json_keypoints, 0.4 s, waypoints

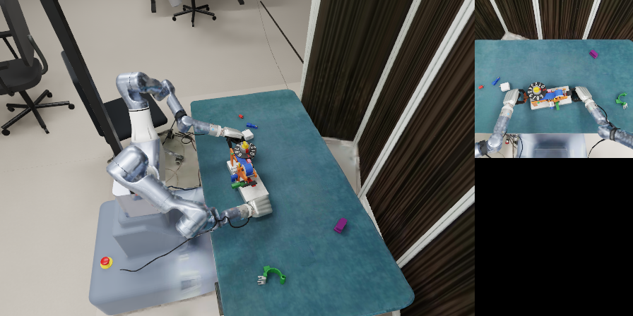R 433 -127 18, -14 83 -54, 99 17 0, 0, tips -16 102 94, -37 108 127, -34 77 77, -48 82 64, -65 80 58. L 415 160 56, 12 -66 -74, 98 18 0, 14, tips -6 102 109, 12 113 144, 13 82 71, 32 78 72, 49 80 66. Camera 225 -829 1142, 12 65 -75, 98 -19 -1
{"right": {"points": [450.9, -226.3, 82.3, 423.6, -128.5, 17.6, 443.4, -125.1, 17.6], "thumb": [-15.9, 102.1, 94.3], "index": [-37.4, 108.4, 127.4], "middle": [-34.3, 77.5, 77.2], "ring": [-47.5, 81.6, 64.4], "little": [-65.3, 80.3, 58.2]}, "left": {"points": [400.8, 239.7, 145.1, 431.7, 163.5, 56.0, 398.5, 157.4, 56.1], "thumb": [-6.0, 102.3, 109.3], "index": [12.1, 112.6, 143.9], "middle": [13.1, 81.6, 71.5], "ring": [32.4, 78.4, 72.2], "little": [49.3, 80.3, 65.6]}}

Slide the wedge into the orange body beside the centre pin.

{"right": {"points": [448.3, -217.9, 82.1, 419.4, -119.8, 18.5, 439.0, -116.1, 18.4], "thumb": [-16.2, 101.9, 95.1], "middle": [-34.2, 77.5, 77.0]}, "left": {"points": [402.1, 233.4, 144.4, 426.5, 156.1, 55.4, 406.8, 152.4, 55.5], "thumb": [-6.0, 102.1, 109.6], "index": [12.1, 112.5, 143.9]}}
